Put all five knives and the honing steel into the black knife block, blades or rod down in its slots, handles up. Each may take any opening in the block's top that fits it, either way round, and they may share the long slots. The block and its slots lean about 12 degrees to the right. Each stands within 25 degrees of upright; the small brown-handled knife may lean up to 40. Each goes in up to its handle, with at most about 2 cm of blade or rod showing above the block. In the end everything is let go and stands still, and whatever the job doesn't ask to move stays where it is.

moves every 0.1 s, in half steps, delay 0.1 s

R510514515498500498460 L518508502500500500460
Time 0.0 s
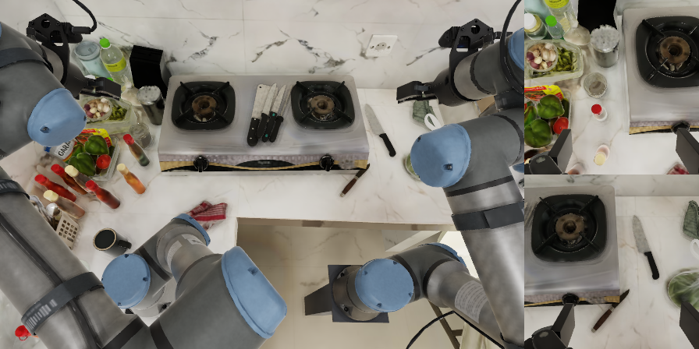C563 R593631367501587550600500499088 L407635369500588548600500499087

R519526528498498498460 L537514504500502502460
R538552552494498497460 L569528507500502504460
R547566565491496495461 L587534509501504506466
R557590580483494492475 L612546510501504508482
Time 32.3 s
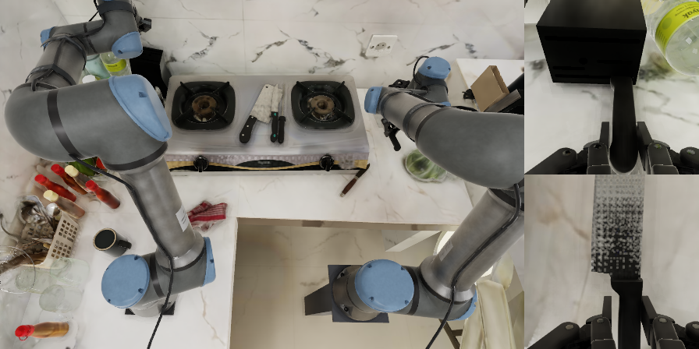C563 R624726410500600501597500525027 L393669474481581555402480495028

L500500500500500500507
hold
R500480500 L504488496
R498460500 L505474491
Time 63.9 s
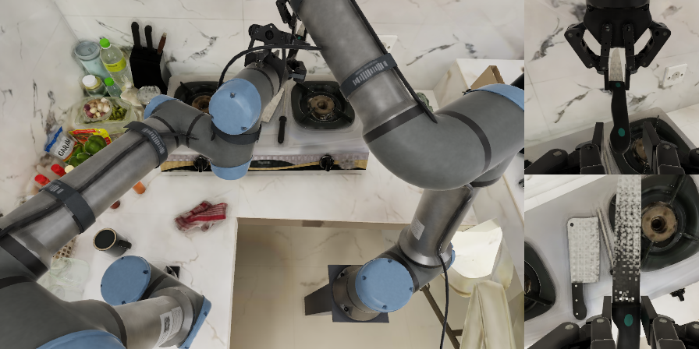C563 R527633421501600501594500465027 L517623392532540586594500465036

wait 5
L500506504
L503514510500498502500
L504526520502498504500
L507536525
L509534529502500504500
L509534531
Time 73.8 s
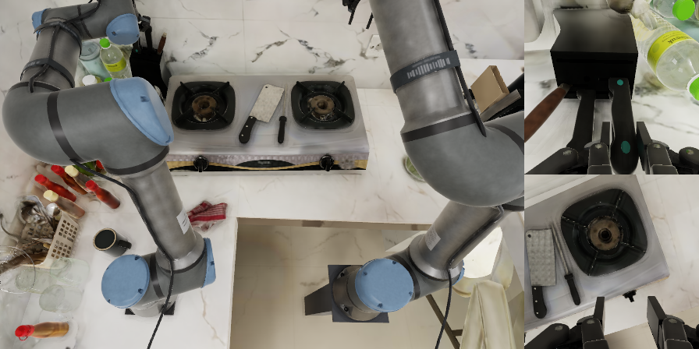C563 R562618415501600502594500465039 L394666468479588543402479496024

L500502500500500500507
hold
L504488496
L505476491
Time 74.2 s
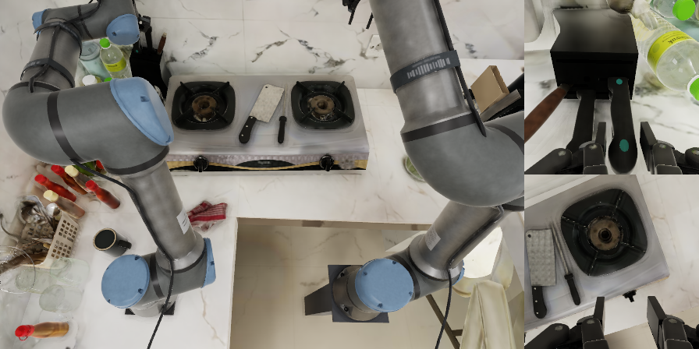C563 R562618415501600502594500465039 L394666467479588542402479496031

L512458477
L517444466
L537432436501514508500
L553426412497528514500
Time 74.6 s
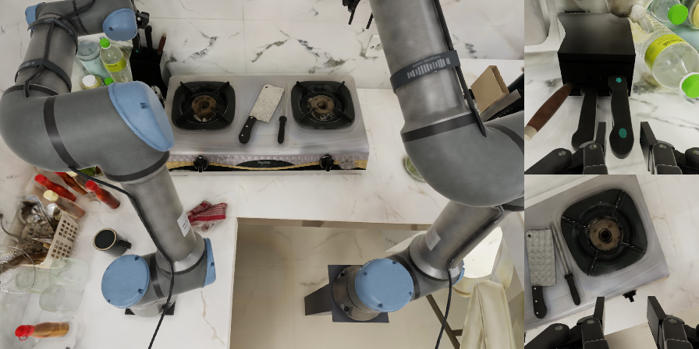C563 R562618415501600502594500465039 L396658462479588543402478497031

L573434394497552528500
L579448393496566537500
L590470396497578545500
L594478400497578545500
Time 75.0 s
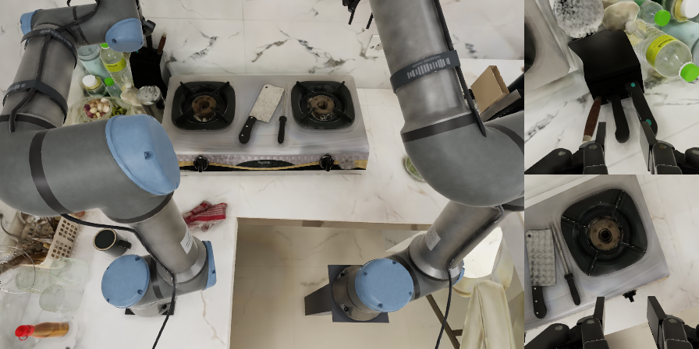C563 R562618415501600502594500465039 L410649443479585548415459534031

L599490405497576547500
L599496409497576547500
L603506413497576549500
L606510414499576550500
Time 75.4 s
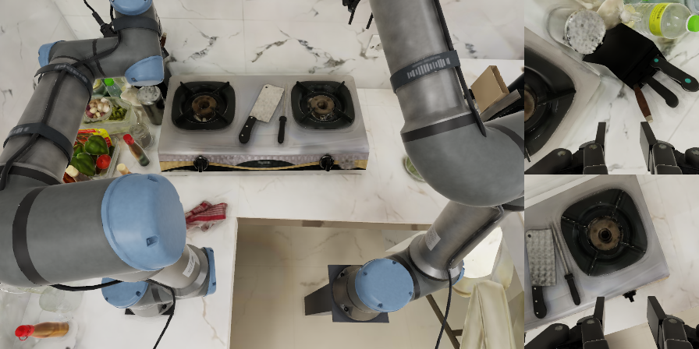C563 R562618415501600502594500465039 L430649425480579558461440570031

L610518418501574552500
L612520420501574552500
L614528422501572552500
L619530423501570552500
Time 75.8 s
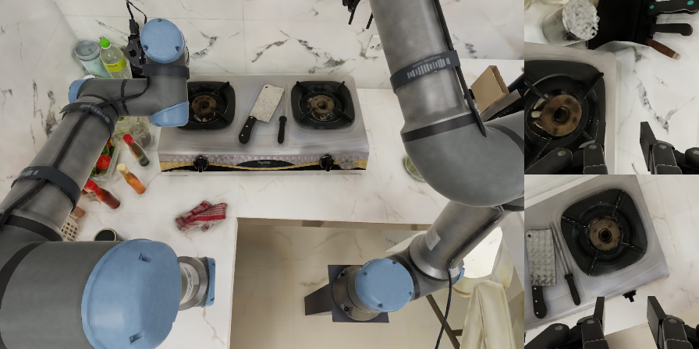C563 R562618415501600502594500465039 L450653410484573567517435575031

L619536427504568554500
L621538431506566554500
L620544435508566553500
L622548439507564552500
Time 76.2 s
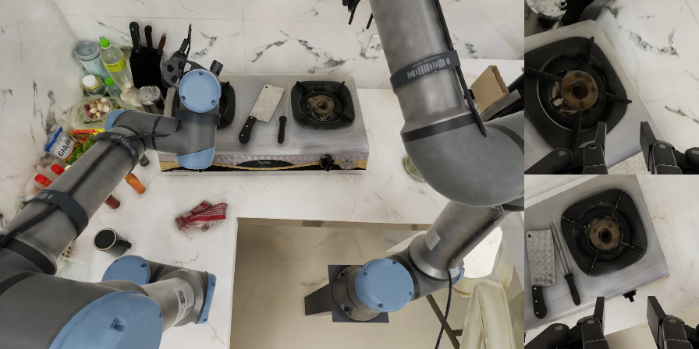C563 R562618415501600502594500465039 L469660399490567574560445558031

L621554443507560552500
L623556447509558551500
L622562453511554551500
L620566457511554551500
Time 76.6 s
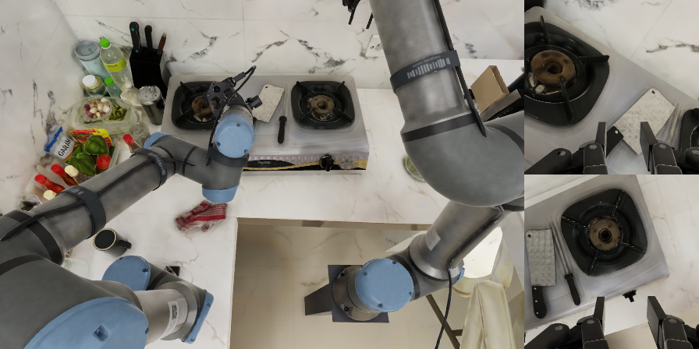C563 R562618415501600502594500465039 L494671389498559580593471523031

L619574463513550549500
L617578469513550549500
L599582486512536537500
L582580497507526525500
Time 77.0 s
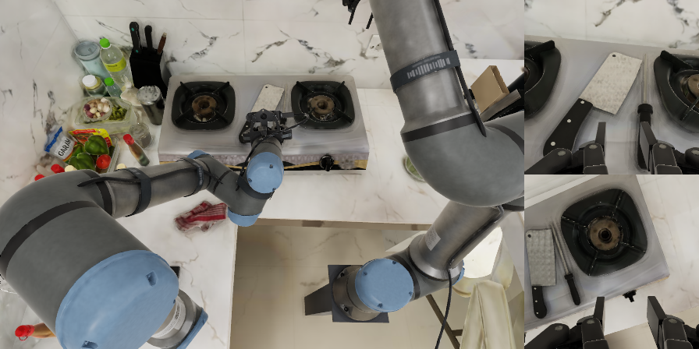C563 R562618415501600502594500465039 L513686384506554584600497495031

L549560509503510510500
L529542511500504504500
L509518509
L506506503
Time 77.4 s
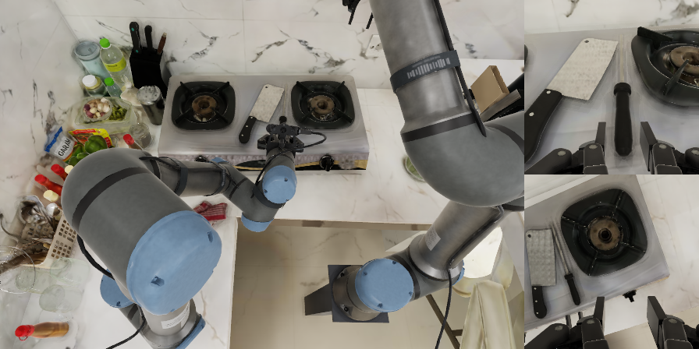C563 R562618415501600502594500465039 L518693386506554584600500492031

L502498500
L502496500
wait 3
L503504506
L503512510502502500500
L502526518
L501534524500504500500
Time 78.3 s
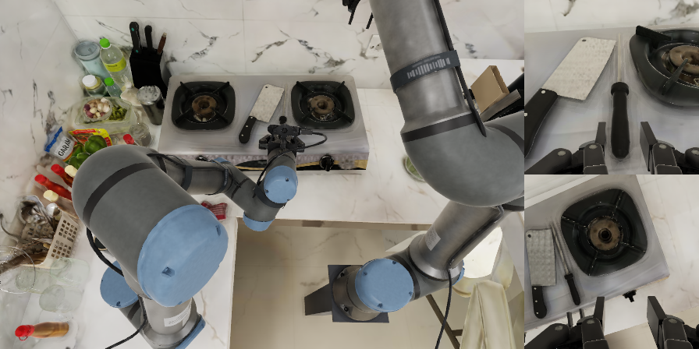C563 R562618415501600502594500465039 L519694387507553585600500491031

L501540526498504500500
L503538526500506500500
L500536520
L499532514
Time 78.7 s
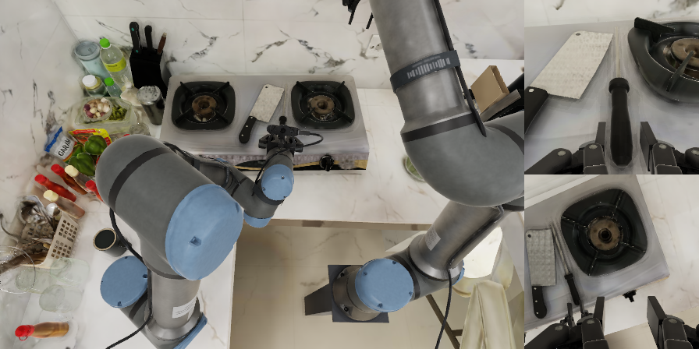C563 R562618415501600502594500465039 L519701392510553584599500489031

L499520508
L500512504
L500506502
L500504502
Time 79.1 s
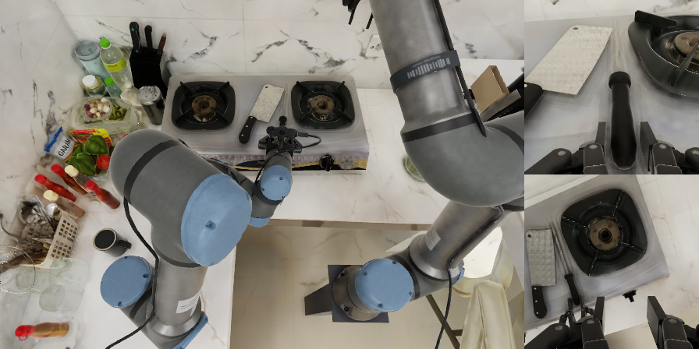C563 R562618415501600502594500465039 L519704393510553584599500489031

hold
hold
hold
L498500500500500500468
L498500500500500500468
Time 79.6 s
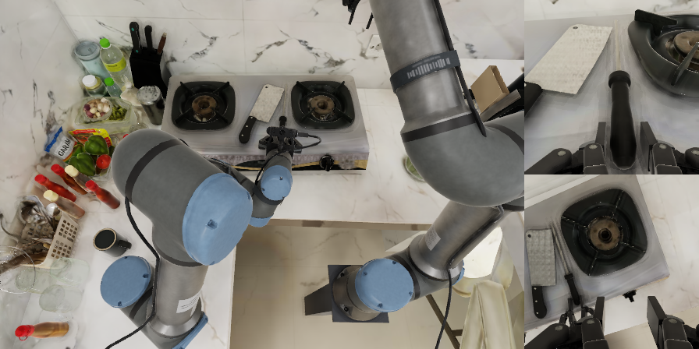C563 R562618415501600502594500465039 L520704393510553584599500489030

L500500500500500500470
L500500500500500500477
L500494500500500500477
L500488500500500500477
L500472500
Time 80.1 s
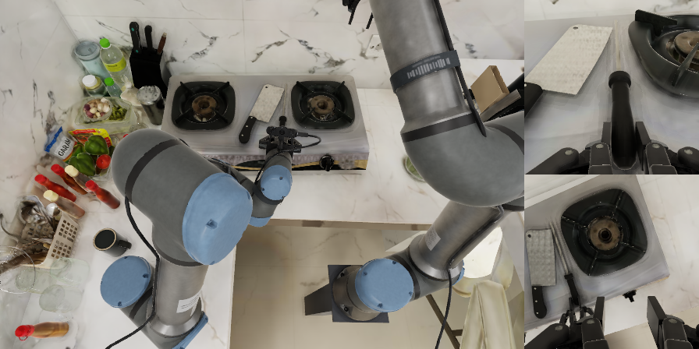C563 R562618415501600502594500465039 L519704393510553584599500489023

L500462500
L500454500
L500458500
L502468500
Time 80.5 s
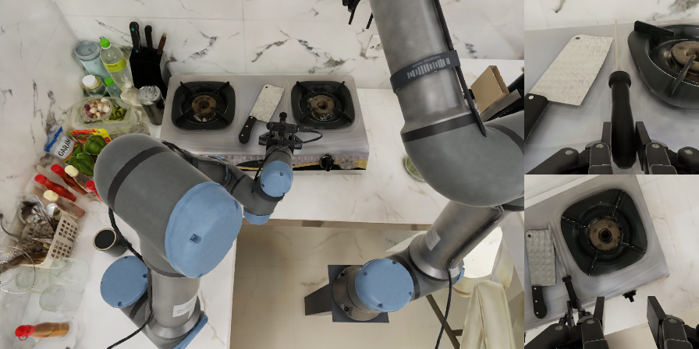C563 R562618415501600502594500465039 L519696393510553584599500489023

L502478502
L502490502
L500492500
hold
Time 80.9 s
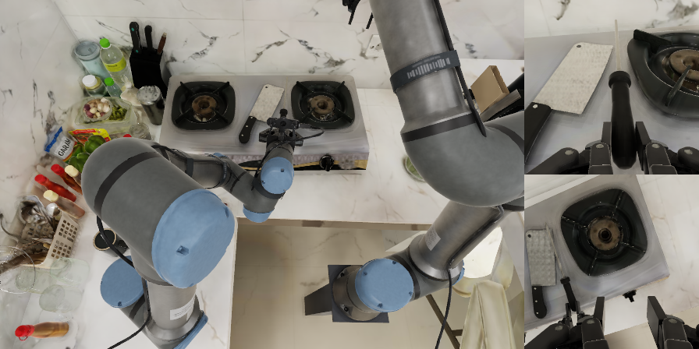C563 R562618415501600502594500465039 L519695393510553584599500489023

hold
hold
hold
L496478500
L492458501
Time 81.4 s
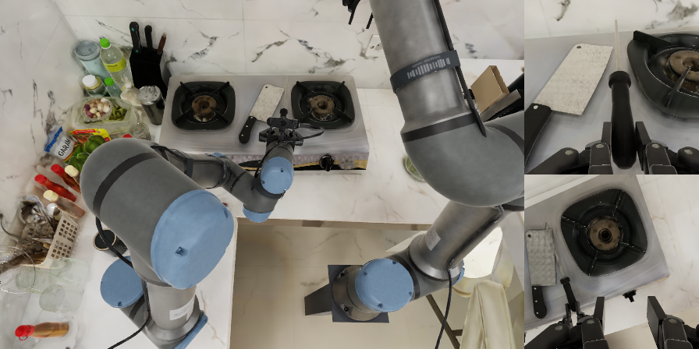C563 R562618415501600502594500465039 L519694393510553584599500488023

L478420504497492492490
L469400507496484484490
L447378514492468467490
L433376517489460457490
